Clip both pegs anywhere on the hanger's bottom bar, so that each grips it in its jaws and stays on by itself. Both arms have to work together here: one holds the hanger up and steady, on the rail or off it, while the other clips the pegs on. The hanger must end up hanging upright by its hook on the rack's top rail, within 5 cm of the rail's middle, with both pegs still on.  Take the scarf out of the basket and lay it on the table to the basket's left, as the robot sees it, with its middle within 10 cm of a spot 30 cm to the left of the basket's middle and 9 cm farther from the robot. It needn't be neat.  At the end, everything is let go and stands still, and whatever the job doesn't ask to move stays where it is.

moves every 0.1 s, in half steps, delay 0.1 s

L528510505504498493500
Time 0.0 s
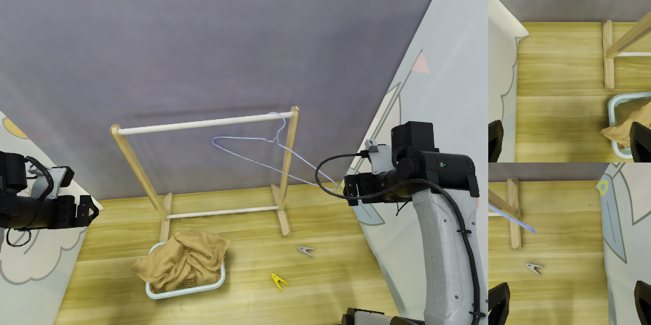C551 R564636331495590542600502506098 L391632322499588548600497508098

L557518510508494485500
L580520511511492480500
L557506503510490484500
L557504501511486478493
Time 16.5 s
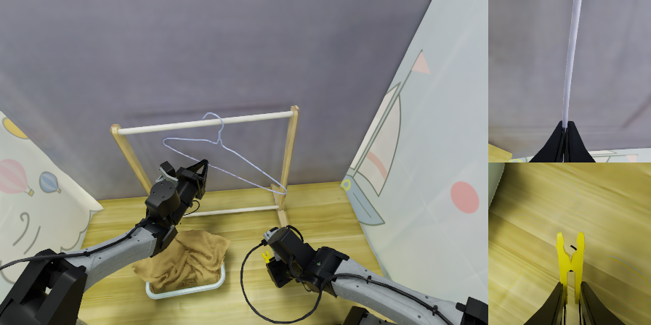C551 R510691304463588529584518551014 L463642370536499593502400498003

R434432552505532547490
R437428549503534546490
R440428543503536546490
R441426539503536548490
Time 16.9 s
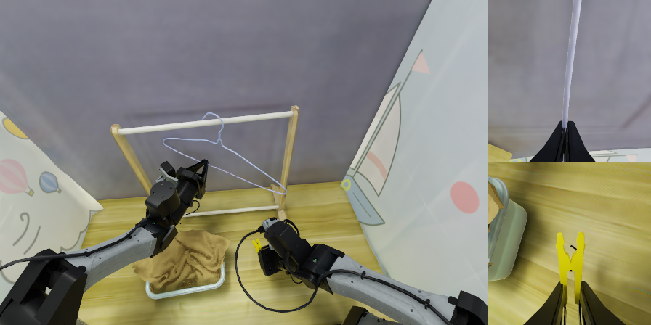C551 R500685311451579538586534539014 L463642370536499593502400498003

R444426536505536547490
R449428533506538545490
R453430532506538545490
R455430532506540545490
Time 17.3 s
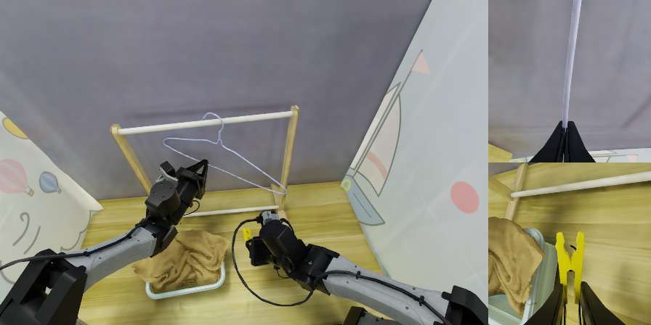C551 R490677316442566549581552526014 L463642370536499593502400498003

R460432529506540545490
R464436528506540545490
R466434529506542545490
R471438528506542543490
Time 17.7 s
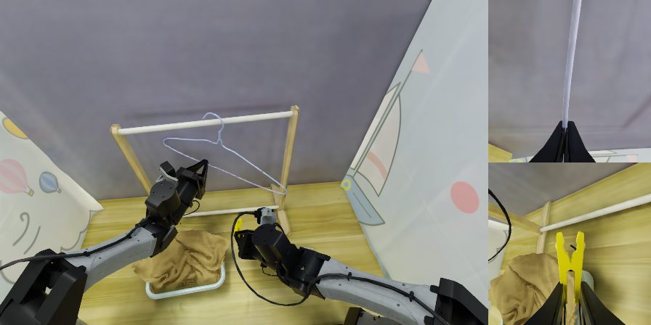C551 R482669321439550561571569515014 L463642370536499593502400498003

R471438526506542543490
R473432528508542545490
R473428528509542547490
R475426529509540547490
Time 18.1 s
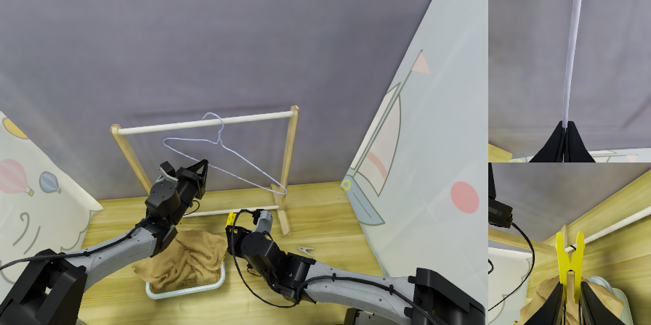C551 R475664324442537573559581506014 L463642370536499593502400498003

R477428529509540547490
R478428530509540547490
R479430528509540547490
R481432526509540547490
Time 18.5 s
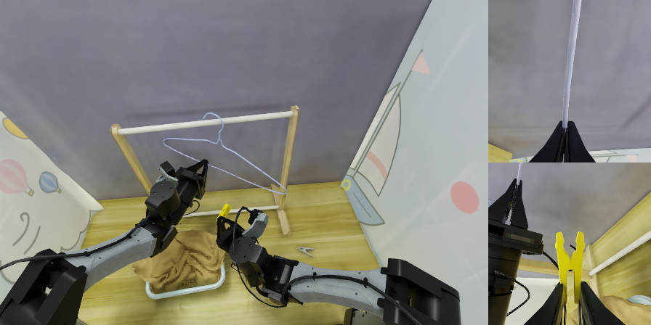C551 R470656329450521584540592501014 L463642370536499593502400498003

R483434527509540547490
R485436527509538547490
R489438528509538547490
R493442529509538547490
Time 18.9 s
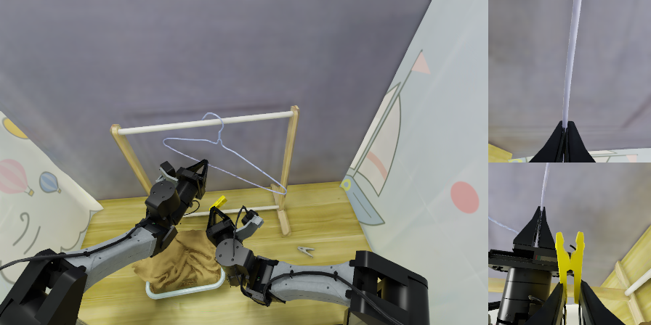C551 R466649334462507592519598500014 L463642370536499593502400498003

R503452532506530536490
R509462531505520524490
R513462530504514519490
R509464531504510517490
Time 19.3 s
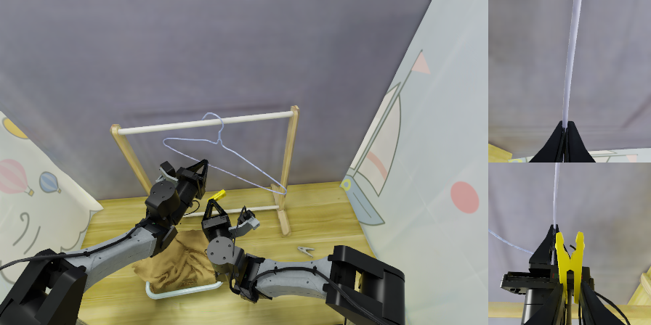C551 R465645339474500596504600501014 L463642370536499593502400498003

R510466529505508515490
R506468526505506514490
R505468524503506513490
R502466525503506513490
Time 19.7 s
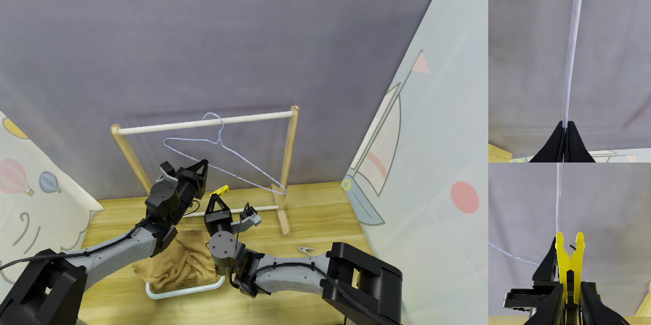C551 R467644342477498597501600502014 L463642370536499593502400498003

R503466523503504513490
R502472517504502509490
R499474512504502507490
R496474509502500507490
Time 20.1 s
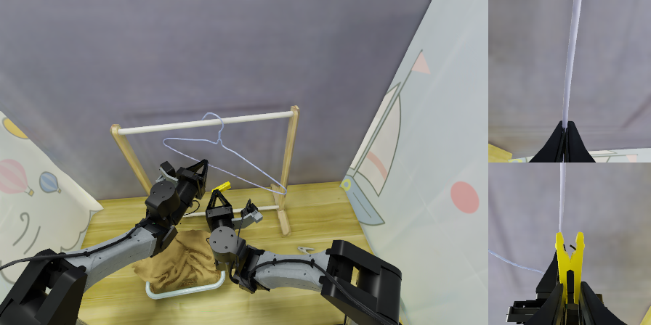C551 R468642345479497598498600502014 L463642370536499593502400498003

R496476507502500507490
R496472507504500507490
R496472507504500507490
R497476505503500505490
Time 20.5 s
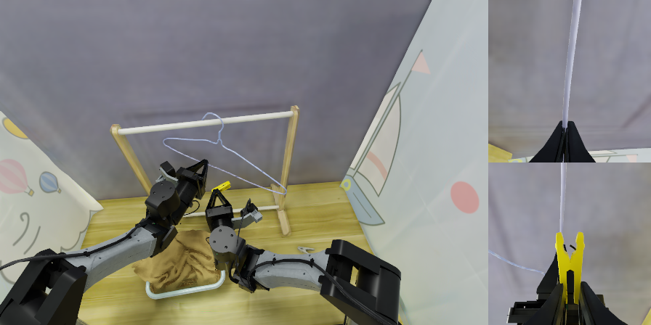C551 R468642345480497598497600503014 L463642370536499593502400498003

R499486504
R500492502
R500496500
R498496500
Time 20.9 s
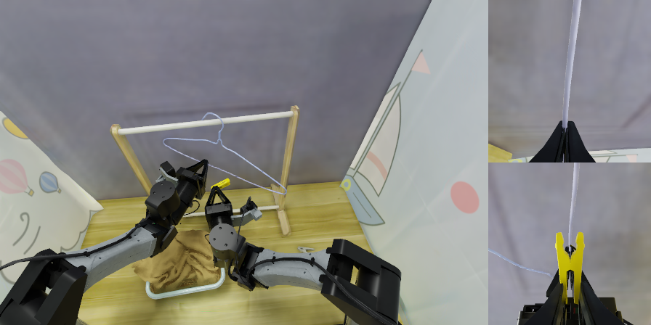C551 R468639346480496598495600503014 L463642370536499593502400498003

R498496500
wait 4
R503500505
R506502510
R506502508
R508502510
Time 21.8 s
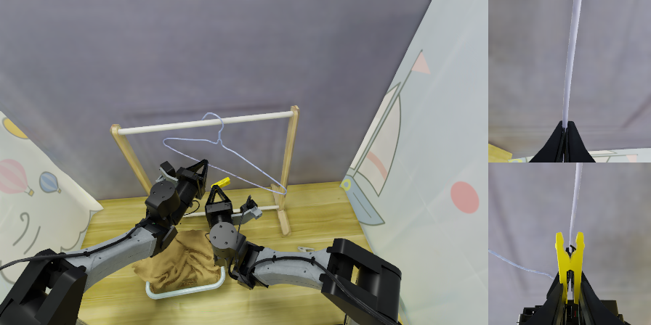C551 R468639347480496598496600504014 L463642370536499593502400498003

R508504510
R508504508
R508504508
R508504510
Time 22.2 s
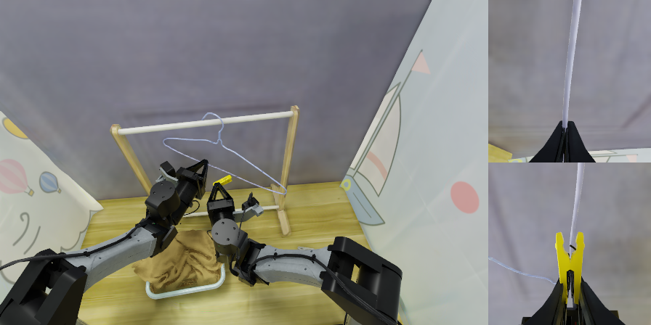C551 R469639349480496598496600504014 L463642370536499593502400498003

R508504508
R505504503
R502504499
R502504499
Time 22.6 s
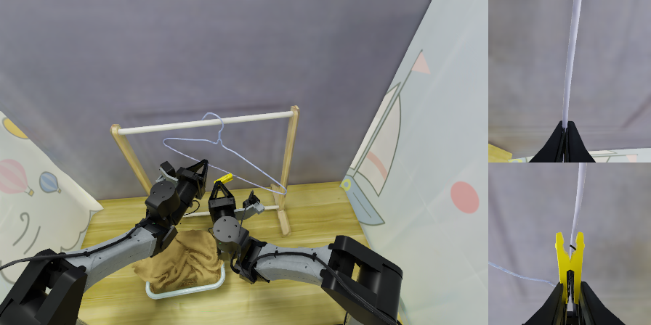C551 R470639350480496598496600504014 L463642370536499593502400498003

R504504499
R504504499
R504504499
R504504499
R504504499
R504504499
R502504499
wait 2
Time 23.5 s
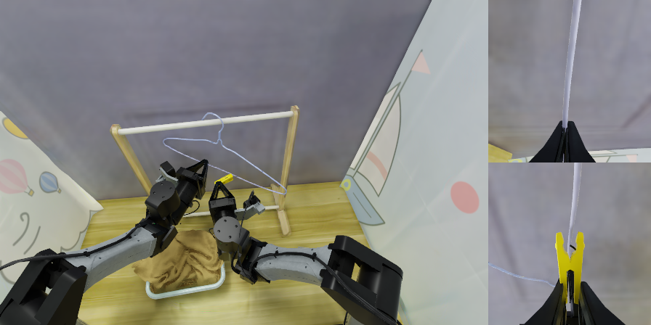C551 R470640350480496598496600503014 L463642370536499593502400498003

hold
R503498505
R506498510
R507498512
R509498513
R507498512
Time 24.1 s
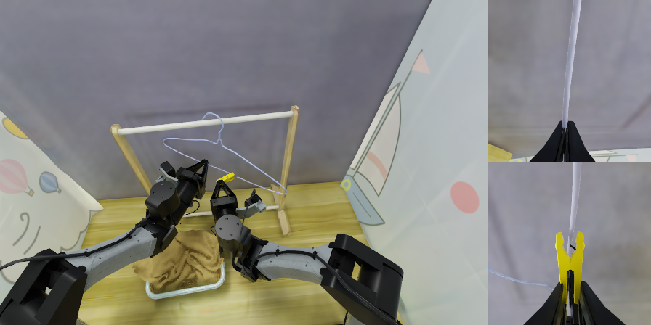C551 R471640351480496598496600503014 L463642370536499593502400498003

R507498512
R502498507
R500498502
hold
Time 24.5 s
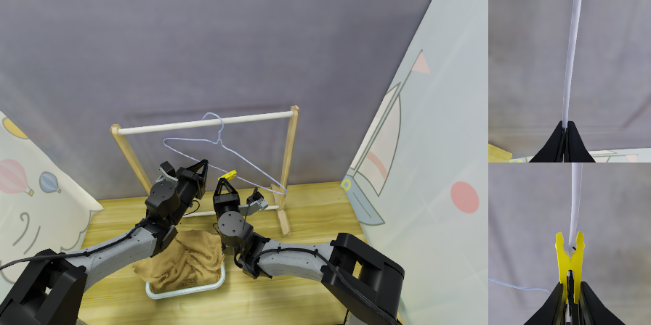C551 R472640353480496598496600503014 L463642370536499593502400498003

hold
hold
R500498500500500500539
R500498500500500500539
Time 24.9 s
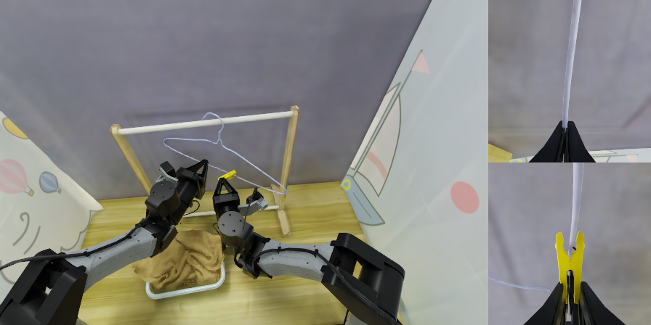C551 R472640353480496598496600503020 L463642370536499593502400498003

R500500500500500500525
hold
hold
hold
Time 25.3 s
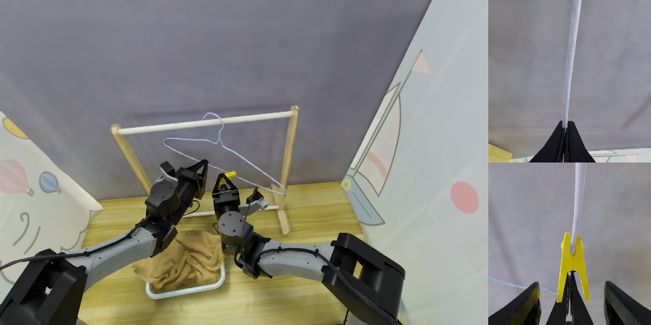C551 R472640353480496598495600504051 L463642370536499593502400498003

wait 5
R501508471499502496500
R501514443496502491500
R501518426496504489500
R519528430493504478500
R544546445488508466500
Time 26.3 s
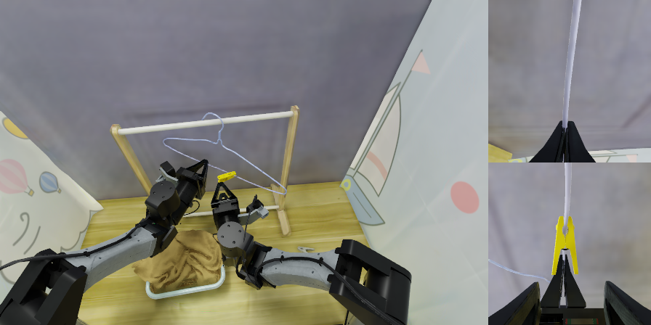C551 R472642345478499598499600501051 L463642370536499593502400498003

R543536465490508471500
R546530470494502472500
R550542471492496465500
R539538476493496470500
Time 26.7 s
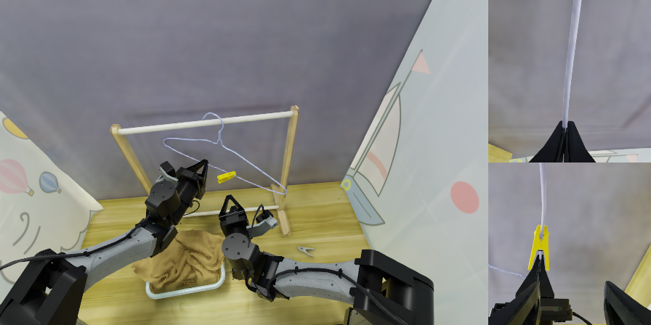C551 R479650340480509598516599495051 L463642370536499593502400498003

R538534478493488470500
R546542478492480465500
R555548476491472459500
R554546482491468459500
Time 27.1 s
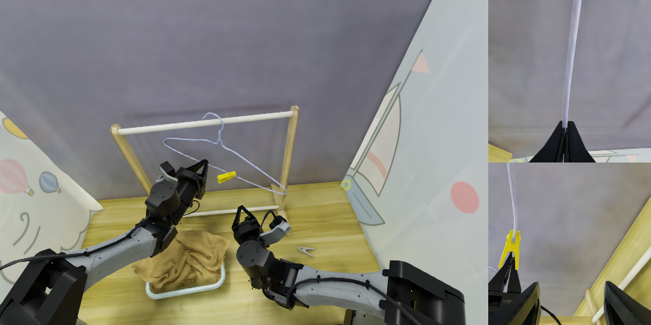C551 R488657335476517595532594491051 L463642370536499593502400498003

R547546483493462459500
R543544482495458460500
R540544481498454458500
R534542479500452459500
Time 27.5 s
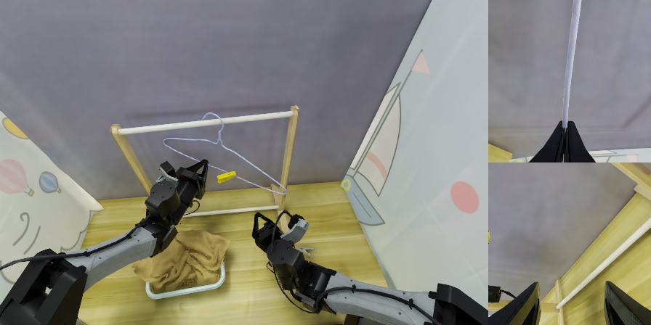C551 R500665332466527590550586493051 L463642370536499593502400498003

R529540480502448459500
R527538480503446460500
R524536479505444462500
R520534476505442462500
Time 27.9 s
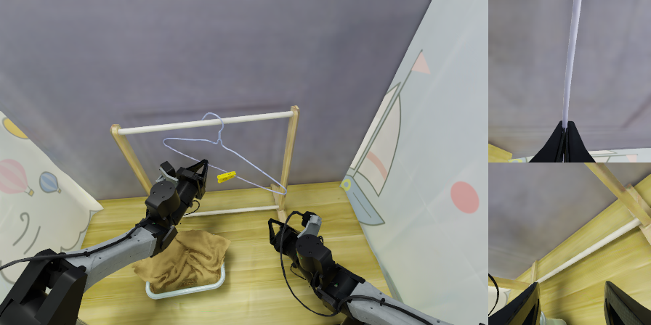C551 R510671330456535583565576503051 L463642370536499593502400498003

R517534473507440463500
R515530473508438465500
R514528475512436468500
R512526474514436468500
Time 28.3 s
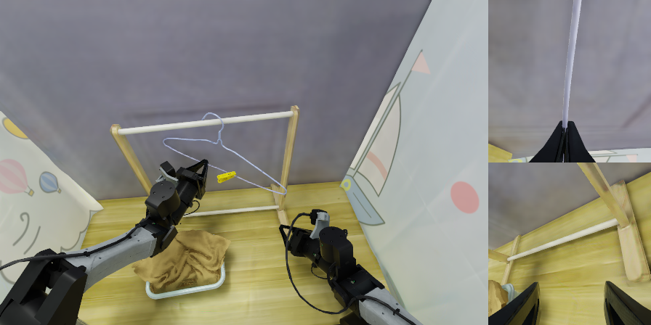C551 R519677328446543572575564517051 L463642370536499593502400498003

R510520474516434469505
R510514476520434470505
R510502486525436473500
R509490496531436474500
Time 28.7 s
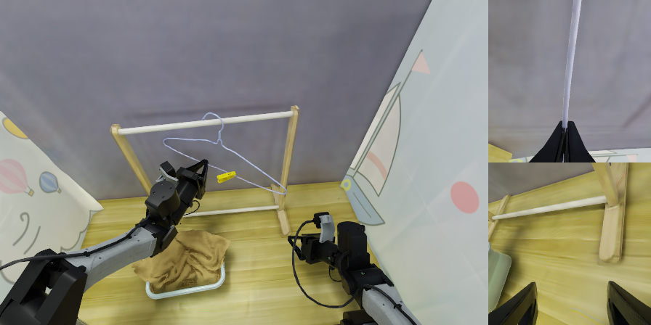C551 R527685323438553557577553535055 L463642370536499593502400498003

R511490498533436473500
R514492501535438473500
R518492504539440474500
R519494507541440473500
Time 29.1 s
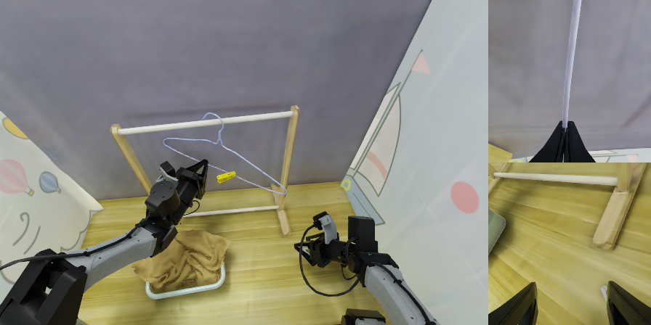C551 R533689319431560542571543556055 L463642370536499593502400498003

R520498509543442473500
R522502511541442473500
R522508511541444473500
R523512514541446473500
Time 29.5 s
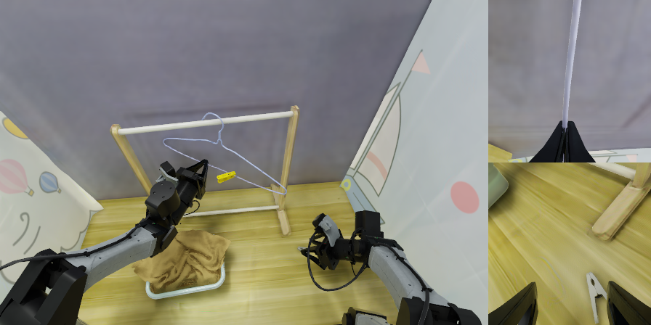C551 R539693318430564531558528576055 L463642370536499593502400498003

R518520512536456480500
R513524513527468484500
R509524513519478488500
R509522513514486491500
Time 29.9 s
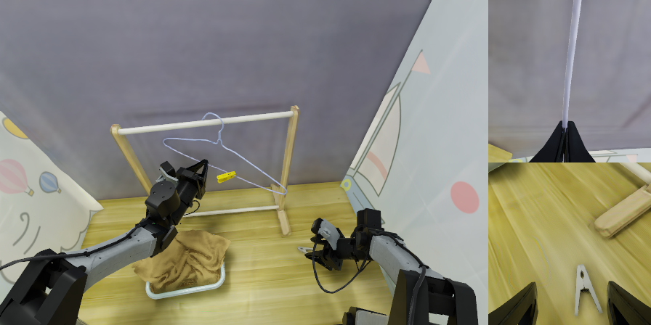C551 R542697318430567526544512589055 L463642370536499593502400498003

R508522508508490494500
R506524501503492495500
R504526499503492497500
R504526499501494496500
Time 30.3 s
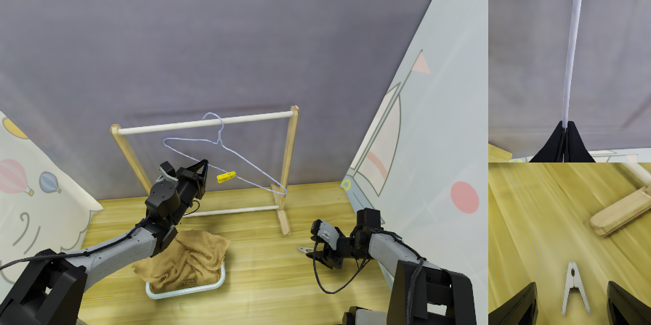C551 R543699320431567526540505592055 L463642370536499593502400498003

R503528495499494498500
R503522495
R501516494
R501512496
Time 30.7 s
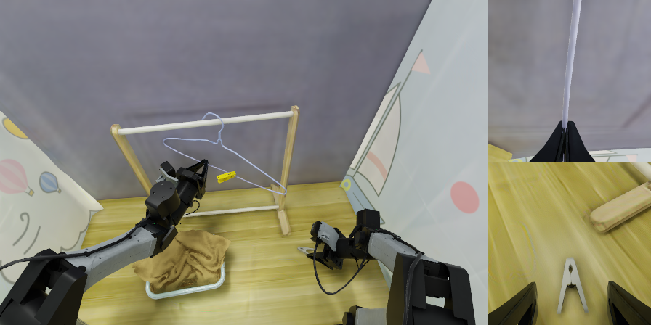C551 R544702321431568526538504592055 L463642370536499593502400498003

R499512496
R499512496
R499512496
R499510496
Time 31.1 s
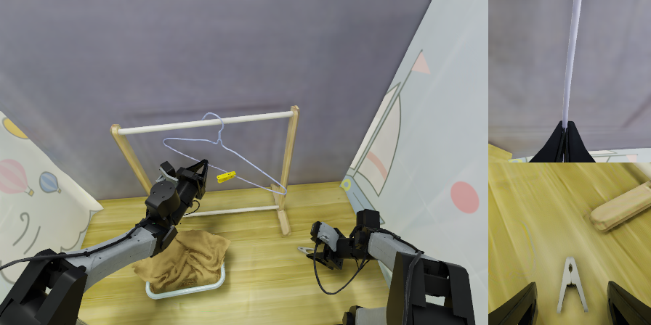C551 R544702320431568525538504593055 L463642370536499593502400498003

R500506498
hold
hold
hold
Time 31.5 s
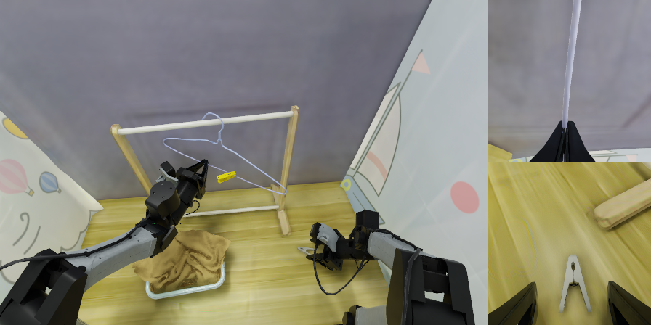C551 R544703320431568524537505593055 L463642370536499593502400498003

hold
R502506500
R506514501500498500500
R506520499
R504520499500496500500
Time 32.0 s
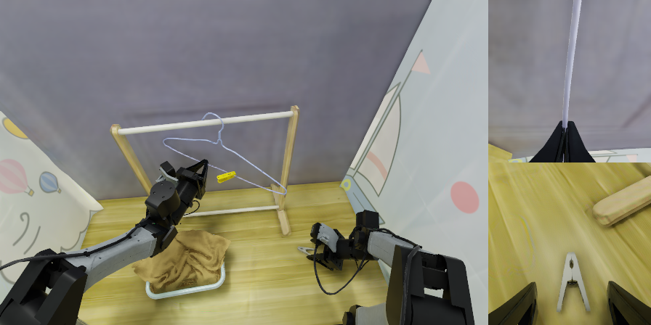C551 R545705320431568524537505593055 L463642370536499593502400498003

R502512499
R500512498
R500512500
R499512498
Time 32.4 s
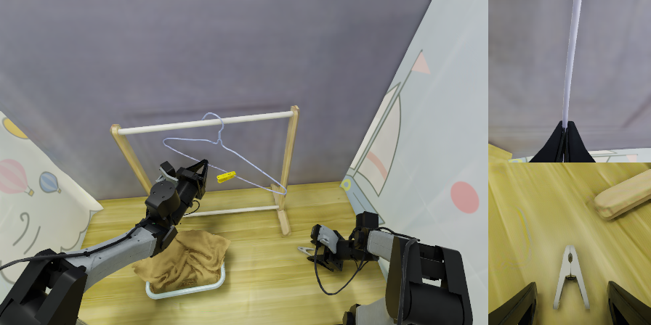C551 R545707320431569523536504593055 L463642370536499593502400498003

R499512498
R499514498
R499512498
R499506498
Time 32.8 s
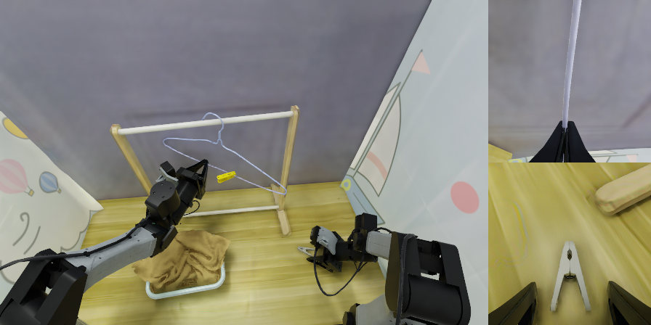C551 R545710320431569523535504593055 L463642370536499593502400498003

hold
R500500500500498500460
R500500500500498500460
R500498500500500500466
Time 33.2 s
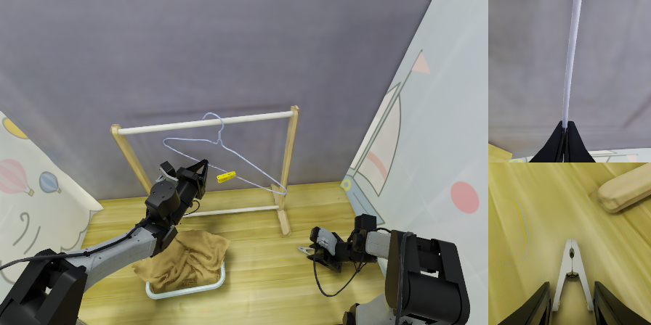C551 R545710320431569523535504594025 L463642370536499593502400498003

R500498500500500502483
R500498502500500502487
R500498502500500500487
R500498502500500500487
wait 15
R500466502500512500490
R497432503498522500490
